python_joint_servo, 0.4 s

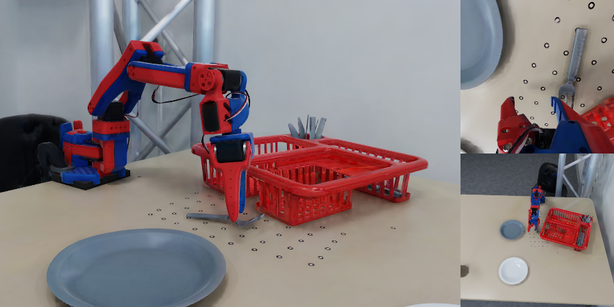R joints 7 43 -41 75 -60, 293 -59 38, 21 -5 -98, -33 94 -12, 41. Camera 511 -480 219, -47 85 -23, 87 49 5
arm.servo_j([0.129, 0.751, -0.709, 1.304, -1.041])
arm.gripper.move(0.041)

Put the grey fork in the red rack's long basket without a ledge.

arm.servo_j([0.084, 0.176, 0.174, 1.021, -1.090])
